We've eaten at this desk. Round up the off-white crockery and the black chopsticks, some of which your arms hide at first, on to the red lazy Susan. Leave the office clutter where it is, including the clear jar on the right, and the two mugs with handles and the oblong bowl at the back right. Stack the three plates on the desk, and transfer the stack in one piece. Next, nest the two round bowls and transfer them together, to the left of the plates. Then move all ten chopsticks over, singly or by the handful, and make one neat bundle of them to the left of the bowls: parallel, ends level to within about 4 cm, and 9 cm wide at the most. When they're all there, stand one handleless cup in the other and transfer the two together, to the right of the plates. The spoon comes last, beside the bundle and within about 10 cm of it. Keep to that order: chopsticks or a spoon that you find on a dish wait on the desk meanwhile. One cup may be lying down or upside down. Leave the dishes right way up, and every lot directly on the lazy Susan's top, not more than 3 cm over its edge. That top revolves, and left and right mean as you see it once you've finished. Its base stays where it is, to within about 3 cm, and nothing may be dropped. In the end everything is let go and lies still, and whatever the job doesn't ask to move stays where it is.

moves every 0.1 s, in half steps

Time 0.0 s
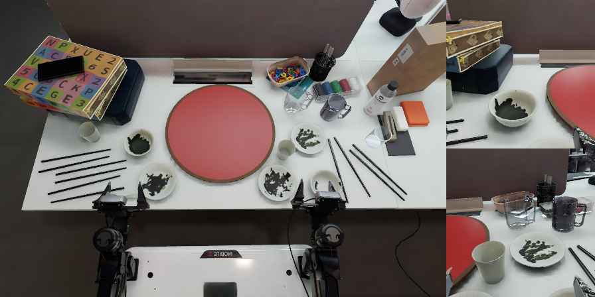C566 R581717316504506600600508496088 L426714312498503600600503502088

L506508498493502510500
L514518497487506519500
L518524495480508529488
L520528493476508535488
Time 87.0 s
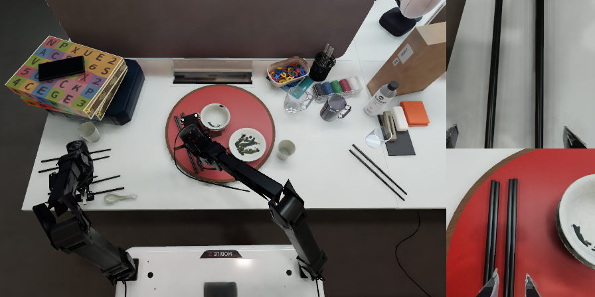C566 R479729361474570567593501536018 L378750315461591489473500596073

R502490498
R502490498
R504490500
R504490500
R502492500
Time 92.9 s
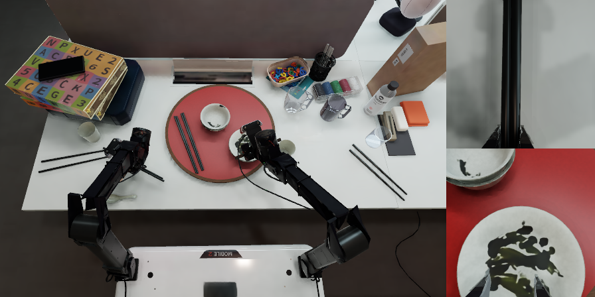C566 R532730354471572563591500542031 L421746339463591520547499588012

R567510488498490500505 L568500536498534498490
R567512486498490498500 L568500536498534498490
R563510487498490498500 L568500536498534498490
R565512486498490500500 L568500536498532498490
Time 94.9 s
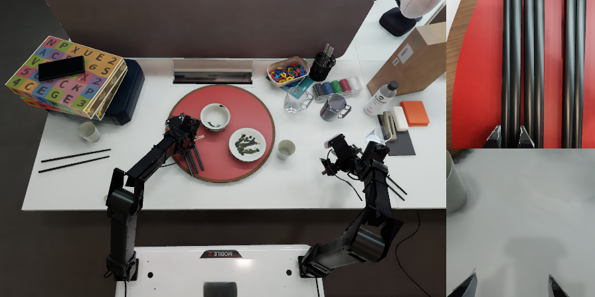C566 R603737345466575556585498553051 L464751362484591538593501536012

R557522485498490504500 L506502502500500496514
R557522485498490504500 L506502502500500496507
R557520485500490506500 L506502502
R557520485500490506500 L506502502
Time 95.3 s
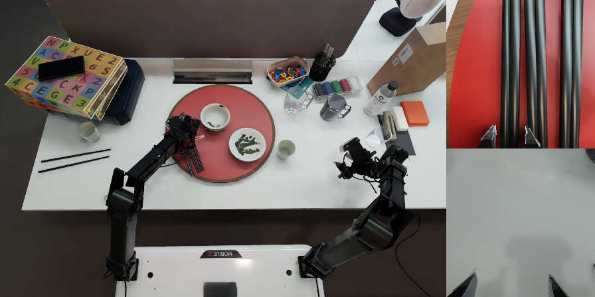C566 R617740343465576554583498555051 L464751362485591538593501536018

R557520485500490506500 L502480498
R557520487500490506500 L500458494
R547516489500492506500 L495438482
R537514488500492506500 L491426473
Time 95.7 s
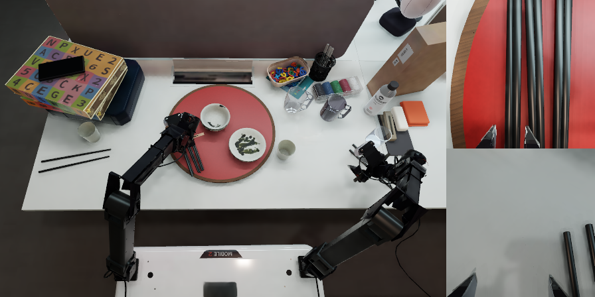C566 R630743341465577553581498558051 L464743360486591538593499536018

R531514490500492508500 L492428469
R535516490500494508500 L492428469
R539516490502494508500 L490428467
R529512492502494508500 L491444473
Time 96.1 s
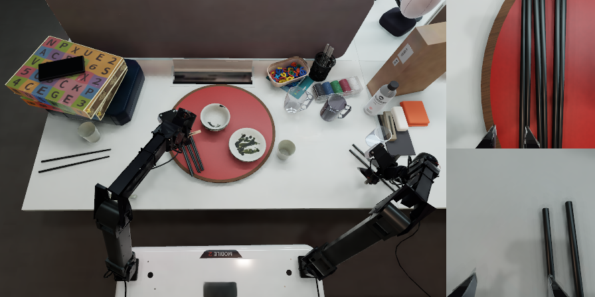C566 R640745340464578551580498560051 L462730356486591539593499536018

R527512491502494508500 L495474484
R531512492502494508500 L499494490
R531514492502496508500 L498500494
R527512491500496508500 L498498496
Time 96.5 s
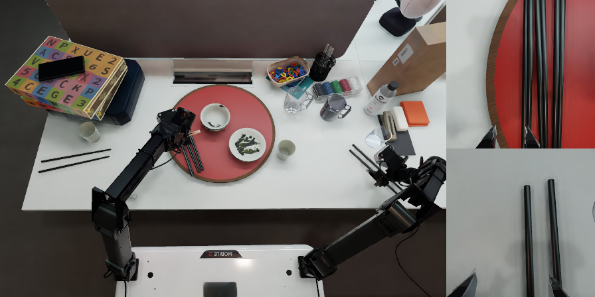C566 R648746339463578550579498561051 L462728355486591538593499536018

R518510493500496508500 L498498496
R514512493500496508500 L498498496
R510512493500498508500
R508512494502498508500
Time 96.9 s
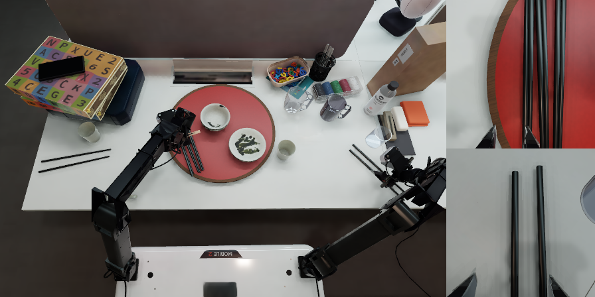C566 R652747338462578550578498562051 L462728354486591538593499536018

R508510494502498508500
R506510494500498508500
R502508496500498508500
R502508496502498508500
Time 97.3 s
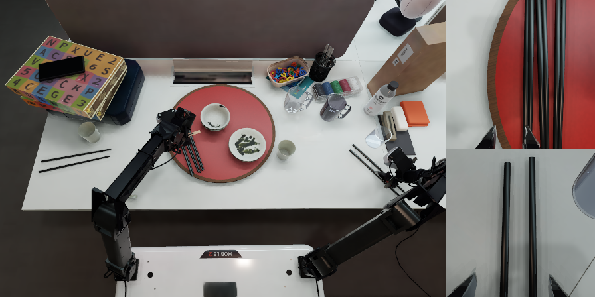C566 R656748338462578549578498563051 L462728354486591538593499536018

R502510494500498508500
R504510494500498508500
R502508496500498508500
R500508496500498508500
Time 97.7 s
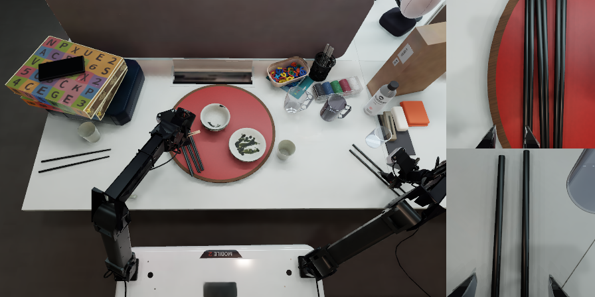C566 R659748338461578549577498564051 L462728354486591538593499536018

R494508496500500508500
R490508495500500508500
R490508495502500506500
R490508495502500506500
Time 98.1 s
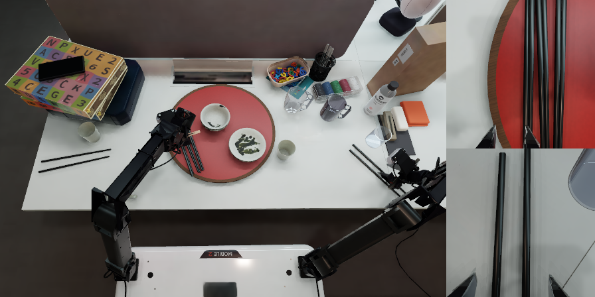C566 R659749337460578548577499564051 L462728354486591538593499536018

R492504498502500506500
R494500502
R496500502
R496502500
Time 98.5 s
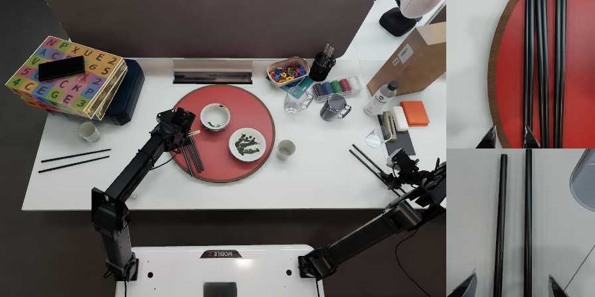C566 R658749337460577549577499564051 L462728354486591538593499536018

R496502500
hold
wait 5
R498510504
R498522506
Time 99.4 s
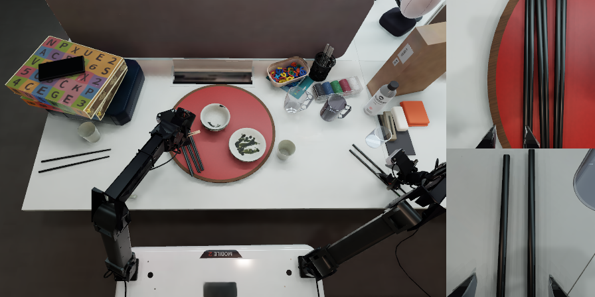C566 R658750337459577549577501564051 L462728354486591538593499536018

R500528508
R499530510500498498500
R499526510
R500522506
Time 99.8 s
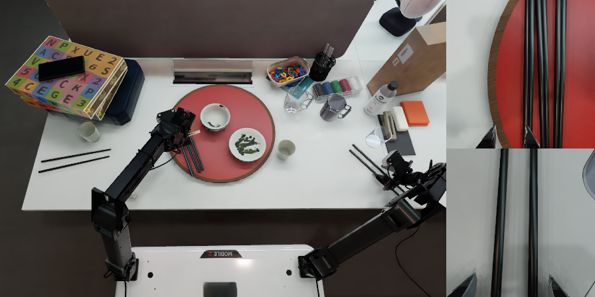C566 R657756338458577549576501565051 L462728354486591538593499536018

R502512504
R504504502
R504500502500500498460
R504500502500500498460
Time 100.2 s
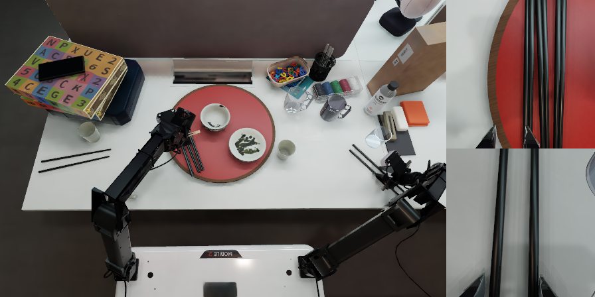C566 R657757338458577549576501565037 L462728354486591538593499536018

R504500502500500498462
R504498502500500498482
R502500500500500498489
R502500500500500500489
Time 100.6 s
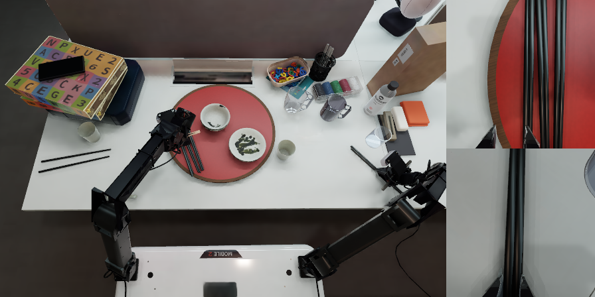C566 R657757338458577549576500565011 L462728354486591538593499536018

R500500500500500500489
hold
R500484500
R500470498
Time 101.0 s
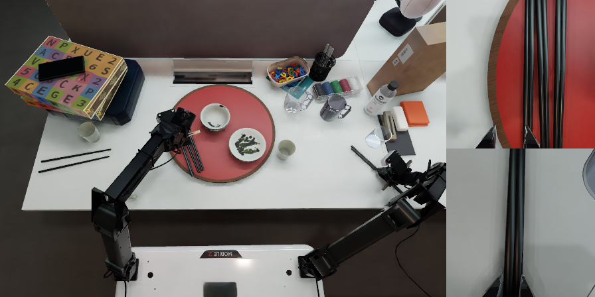C566 R657756339458577549576500565011 L462728354486591538593499536018

R498460498
R498454498
R500468498
R500482498
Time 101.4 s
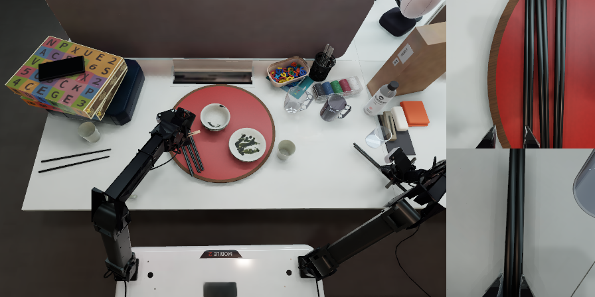C566 R657750339458577549576500565011 L462728354486591538593499536018

R500492498
R500492498
R502494498
R502494498
R500494500
R500496500
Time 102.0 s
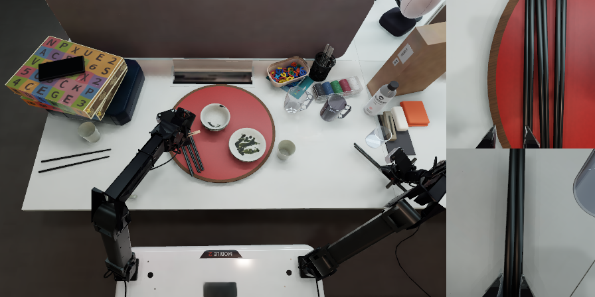C566 R657750338458577549576500565011 L462728354486591538593499536018

hold
hold
hold
R480496505 L480506491500492500500
R458490508500502500490 L459510484500482498500
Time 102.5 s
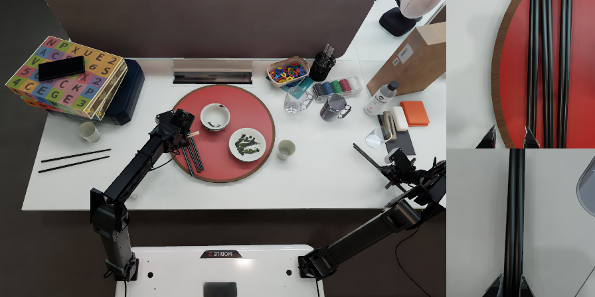C566 R655749338458577549576501564011 L460729353485592537592500539018

R441486515500504500490 L439510481500474498505
R435486518500506498490 L431510480500470496505
R435486518500506498490 L431512478500470496508
R437486519502506498490 L431514478500470496505
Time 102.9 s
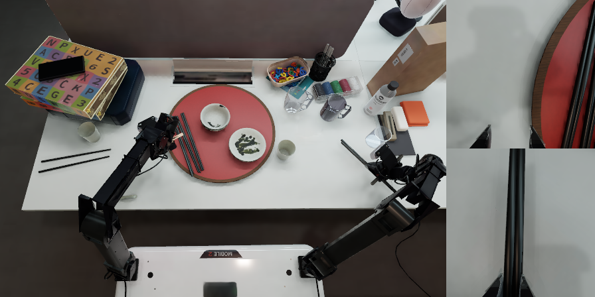C566 R641746340459577549578501563011 L447731348479592532583499555026

R435488516502506500490 L431512480500470494508
R435488516500506500490 L431512480500470494506
R435486518500508500490 L431514480500470494508
R435486518500508498490 L433516482500470494505
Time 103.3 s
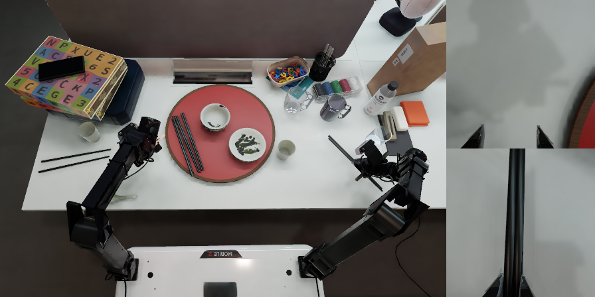C566 R627742343460577550579501561011 L432733343475593527571498571036

R437488517500508500490 L433516484500470494508
R437488517500506500490 L433514486500470494506
R435488518500506500490 L431514488498470494508
R435488518502506498490 L430516490498470494506
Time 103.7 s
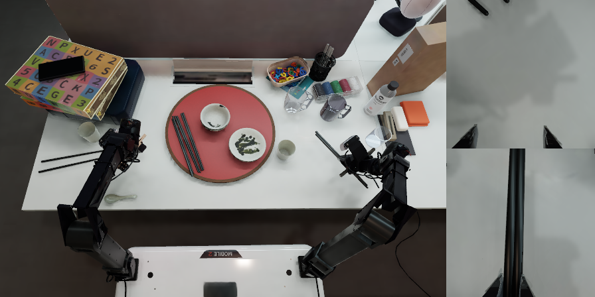C566 R613739345461577551580502559011 L419735340473594521555497584046

R435488518502508498490 L430518492498470494508
R437486519500508500490 L430522494498470494506
R437486521500508500490 L428520496498470494508
R435488518500508500490 L428518500498470494506
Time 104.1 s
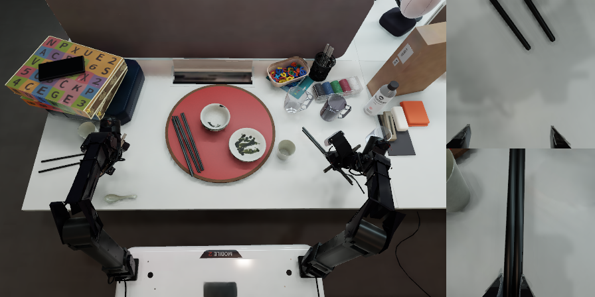C566 R599736347462577552582502557011 L404738339471595515536497593056

R435486518502508500490 L430518504498470494506
R437484519502508500490 L430518504498470494500
R437484521502508498490 L430518504498470494500
R435486520502510498490 L430518504498470494500
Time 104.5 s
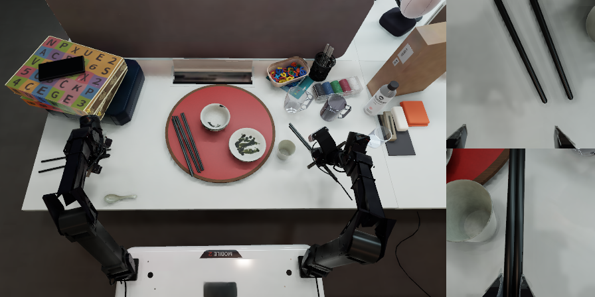C566 R585733349464577552583501555011 L390741340471595508517496599060

R435488520502510500490 L432520506496470494500
R437490523502510500490 L433518508496470494500
R437492523502508500490 L439518509496474494500
R435494522502508500490 L444516507498476494500
